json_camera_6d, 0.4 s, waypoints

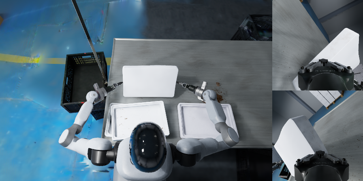R 360 -74 1399, -71 -40 58, 60 8 79, 0. L -123 -72 1399, 74 -43 52, 42 -30 -86, 0. Camera 1377, 0 -45 -89
{"right": {"position": [0.360, -0.074, 1.399], "rotation": [0.362, -0.915, -0.180, 0.602, 0.082, 0.794], "gripper": 0.000}, "left": {"position": [-0.123, -0.072, 1.399], "rotation": [-0.523, -0.851, 0.043, 0.421, -0.301, -0.856], "gripper": 0.000}}

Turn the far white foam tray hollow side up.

{"right": {"position": [0.352, -0.074, 1.393], "rotation": [0.309, -0.928, -0.210, 0.585, 0.011, 0.811], "gripper": 0.000}, "left": {"position": [-0.118, -0.072, 1.393], "rotation": [-0.486, -0.874, 0.011, 0.424, -0.247, -0.871], "gripper": 0.000}}
